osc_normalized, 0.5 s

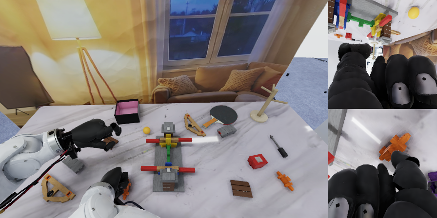R 347 158 43, 1 -26 -97, -100 3 -1, 20, tips -53 -115 189, -42 -143 198, -50 -116 104, -25 -109 113, -14 -106 107. L 452 168 198, -3 -76 -65, 86 -36 38, 20, tips -18 123 206, -7 139 204, -23 116 122, -2 109 119, 11 106 112. Camera 164 -9 619, 72 1 -69, 0 -100 -2

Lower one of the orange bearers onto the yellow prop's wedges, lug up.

[0.001, -0.018, -0.070, -0.003, 0.002, -0.002, 0.52, 0.000, 0.000, 0.000, 0.000, 0.000, 0.000, 0.000, 0.000, 0.000, 0.000, 0.000, 0.000, 0.000, 0.000, 0.000, 0.000, 0.000, 0.000, 0.000, 0.000, 0.000, 0.53, 0.000, 0.000, 0.000, 0.000, 0.000, 0.000, 0.000, 0.000, 0.000, 0.000, 0.000, 0.000, 0.000, 0.000, 0.000]
